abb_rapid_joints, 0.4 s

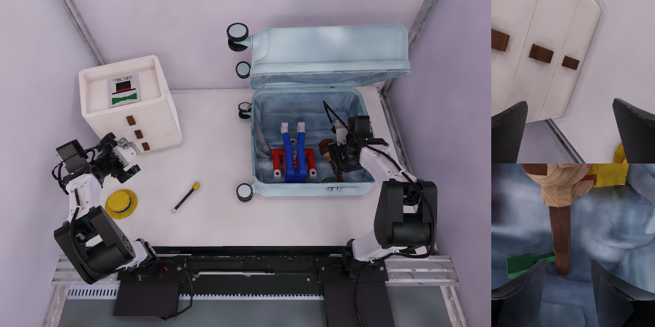R joints -1 86 54 -32 -2 -16, 317 -315 85, 45 3 -89, 24 -97 9, 45. L joints 34 73 45 -20 50 80, 329 401 171, 80 -38 -46, -60 -56 -57, 85. Camera -198 -24 971, 52 4 -85, 1 -100 -4
T_ROB_R: MoveAbsJ [-1.2,85.8,53.8,-31.8,-1.9,-15.7], vmax, fine, tool0;
T_ROB_R: g_MoveTo 45.5;
T_ROB_L: MoveAbsJ [34.3,72.5,45.4,-19.7,49.6,79.6], vmax, fine, tool0;
T_ROB_L: g_MoveTo 85.2;

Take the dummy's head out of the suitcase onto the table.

T_ROB_R: g_MoveTo 46.5;
T_ROB_L: MoveAbsJ [48.5,76.6,40.2,-27.4,45.3,69.9], vmax, fine, tool0;
T_ROB_L: g_MoveTo 84.9;
